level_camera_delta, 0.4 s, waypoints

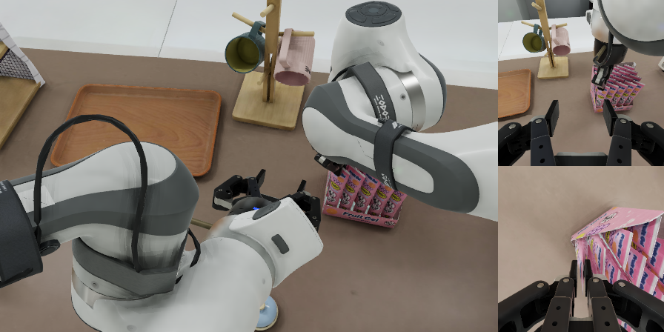R 165 697 482, 2 100 0, 74 -1 67, 11. L 43 543 348, 30 49 82, 94 -2 -34, 58. Camera 851, -1 82 57, 100 1 0

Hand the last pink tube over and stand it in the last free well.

R499453501500501500502 L500500500500500500501
